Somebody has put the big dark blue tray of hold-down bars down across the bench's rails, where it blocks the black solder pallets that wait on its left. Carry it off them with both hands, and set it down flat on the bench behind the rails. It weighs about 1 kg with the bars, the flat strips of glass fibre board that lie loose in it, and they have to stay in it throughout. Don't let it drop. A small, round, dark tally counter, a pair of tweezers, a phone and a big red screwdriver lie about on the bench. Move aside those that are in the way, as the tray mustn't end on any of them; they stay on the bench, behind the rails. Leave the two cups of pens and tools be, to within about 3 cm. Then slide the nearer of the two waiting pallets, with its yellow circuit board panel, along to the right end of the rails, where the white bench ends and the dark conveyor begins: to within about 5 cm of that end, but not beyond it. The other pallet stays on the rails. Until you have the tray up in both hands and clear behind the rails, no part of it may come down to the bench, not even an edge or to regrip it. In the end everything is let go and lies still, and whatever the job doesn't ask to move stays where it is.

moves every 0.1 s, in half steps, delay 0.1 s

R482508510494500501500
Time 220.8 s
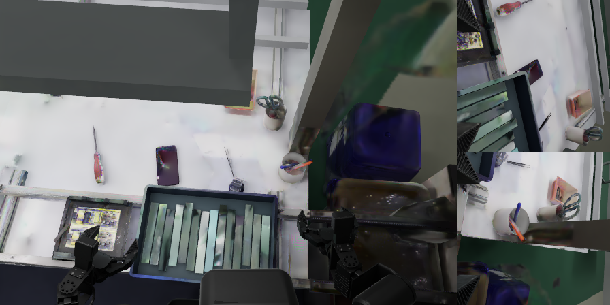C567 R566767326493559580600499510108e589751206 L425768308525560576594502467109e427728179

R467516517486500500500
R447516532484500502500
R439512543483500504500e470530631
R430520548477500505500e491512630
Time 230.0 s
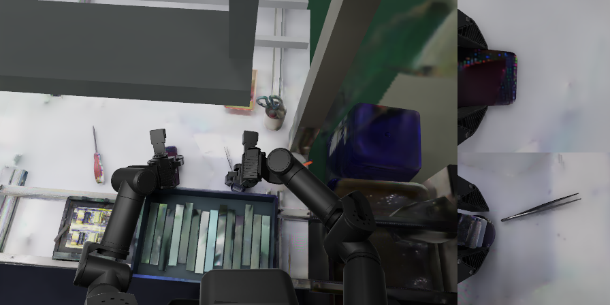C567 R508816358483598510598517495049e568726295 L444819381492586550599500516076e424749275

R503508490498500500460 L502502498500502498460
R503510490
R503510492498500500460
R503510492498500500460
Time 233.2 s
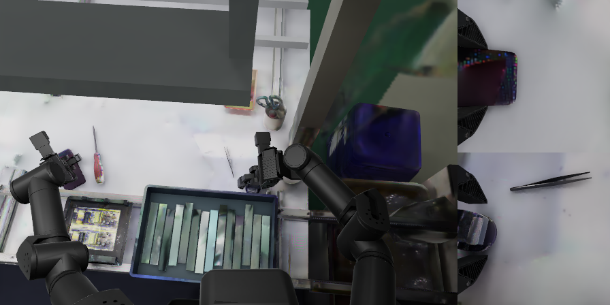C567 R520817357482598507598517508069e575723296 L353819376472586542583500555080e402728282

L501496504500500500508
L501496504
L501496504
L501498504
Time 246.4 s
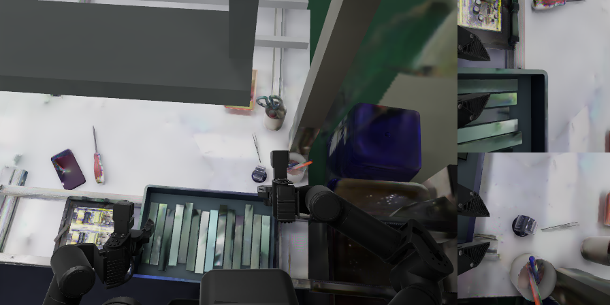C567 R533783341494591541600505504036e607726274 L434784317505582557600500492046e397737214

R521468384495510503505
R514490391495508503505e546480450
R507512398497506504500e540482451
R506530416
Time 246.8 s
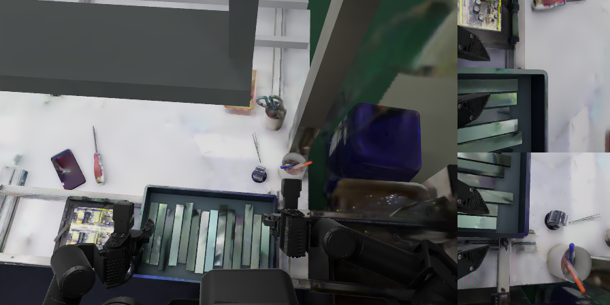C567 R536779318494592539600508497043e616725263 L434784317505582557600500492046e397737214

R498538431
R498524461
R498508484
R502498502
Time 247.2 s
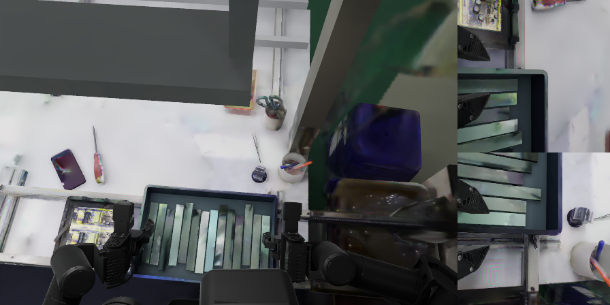C567 R536785307494592538600508497044e619726256 L434784317505582557600500492046e397737214

R501496504
R501496504
R501496504
R502498502
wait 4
R500514502498502500500 L498516500
R499530504 L498532500
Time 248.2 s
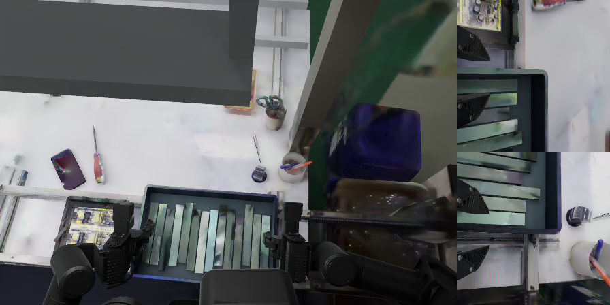C567 R536784307494592538600508496044e619726256 L434784317504582557600500492046e397737214

R498542500498500500493 L503542494498498500492
R499544496498498500493 L503542494498498500492
R499544496498498500491 L505542497498500498490e504496486
R501542496498500500494 L503542496498500498494
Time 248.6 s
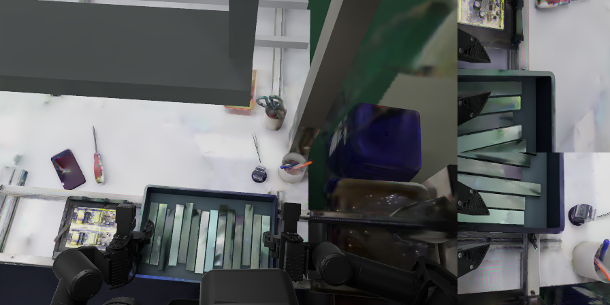C567 R536791309494592539600508496038e619727255 L433791318503582558600501493040e399738211

R499528494498500500463e499500504 L503528494498500500462
R499512494498500500465e501496506 L503512494498500500464
R500502498498500500475 L500504498500500500474
R504504499498500498491 L504502499500500498490
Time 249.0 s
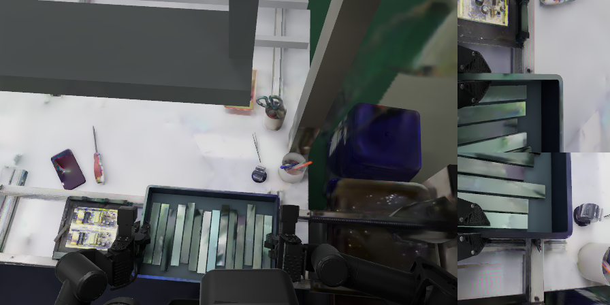C567 R535795308493592538600509496010e618727255 L433795317503582557600501493011e399738210

R504504499498500498490 L504502499498500498490
R505504497498500498491 L504502499498500498490
R505504497 L502502498
R504504499 L504502499
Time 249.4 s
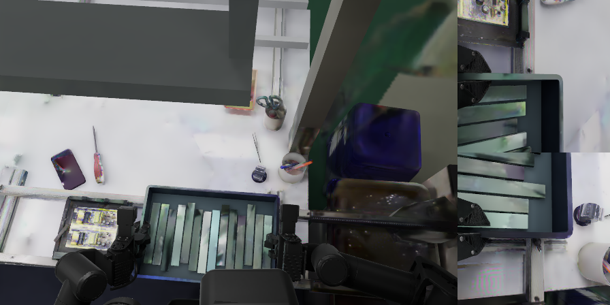C567 R535795308493592538600509496010e618727256 L433795317504582557600500493011e399738210

R504504499 L504502499
R505504497 L502502498
R505504497 L502502498
R504504499 L504502499
R504504499 L504502499
R505504497 L502502498
R501480504 L499478506
R498456512 L498454512
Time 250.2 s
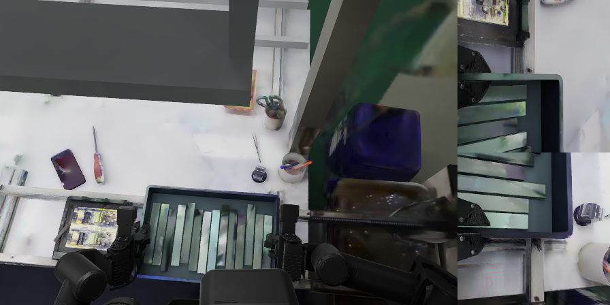C567 R536795308493593537600509496010e618727257 L433795317504582556600500493011e399738211

R481444546 L482444552
R464446576 L465446584
R448464601506500503491 L450466608506498503491
R445482611 L446484615e457476601
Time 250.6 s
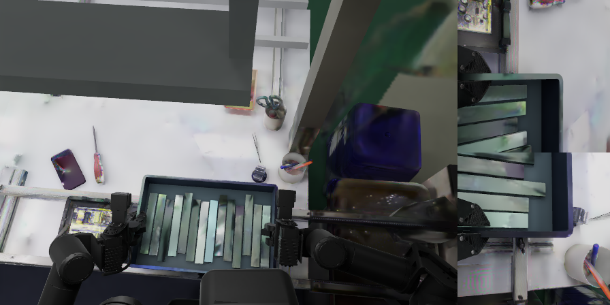C567 R533787317496593536600507495009e613727264 L431787326506583556600498492010e395738223

R445490613e441490584 L444492617e459468599
R445490613e439480582 L444490617
R447488613 L446490617
R445490613 L444490619
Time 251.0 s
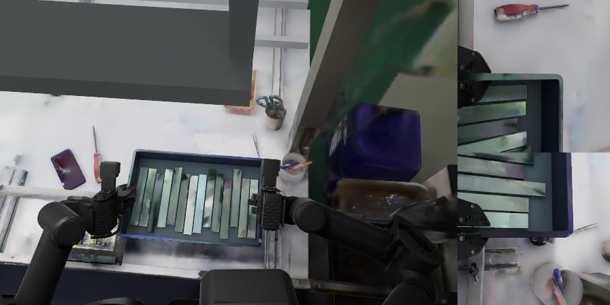C567 R523787339495593537600507495009e601726279 L421787347505583556600499492010e389734241

R445490611 L444490619
R445490611 L444488617502500502491
R445488611 L444486617
R445488611 L444486617
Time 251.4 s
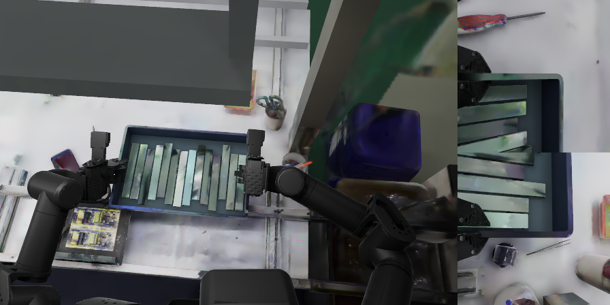C567 R514787360495593537600508495009e586723292 L412787369506583556600498492010e389729260

R451504600 L450502606
R456520589 L455518596
R474544551 L471544558
R487558520 L486556528
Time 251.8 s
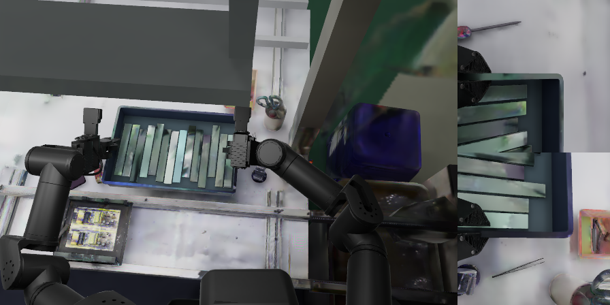C567 R505791378494592538600508495010e569717300 L403791388506583556600498492010e394726275

R494572501 L493570507
R495576495 L491574503
R495568495 L494566501
R495558495 L494556501
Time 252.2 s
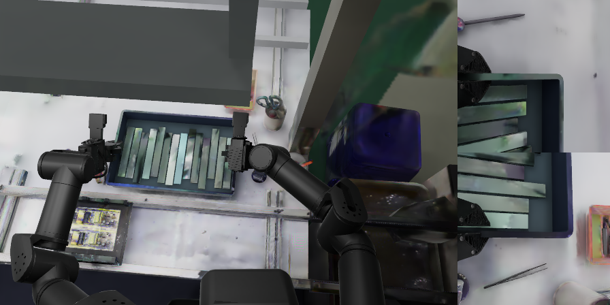C567 R505805380495592538600508495010e562720299 L403805389506582556600499492010e397729277

R494538497 L493536503
R494524497 L493522505
R494510501 L491506507
R494506497 L491504503
